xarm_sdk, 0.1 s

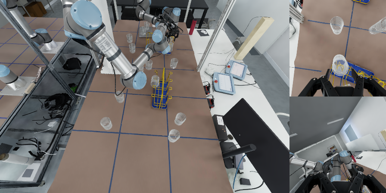R 548 41 522, 31 95 3, 83 -25 -50, 88. L 656 248 198, 0 0 -100, -99 -13 0, 79. Camera 403 -1122 1004, -2 57 -82, 100 5 1
right.set_servo_cartesian([548.2, 41.1, 522.4, -87.0, -60.2, -20.4])
right.set_gripper_position(850)
left.set_servo_cartesian([656.4, 248.4, 198.0, -180.0, 0.2, -82.4])
left.set_gripper_position(769)

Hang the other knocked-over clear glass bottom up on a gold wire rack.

right.set_servo_cartesian([548.2, 41.1, 522.4, -87.0, -60.1, -20.4])
left.set_servo_cartesian([656.4, 256.4, 201.4, -179.7, -0.2, -79.8])
left.set_gripper_position(764)
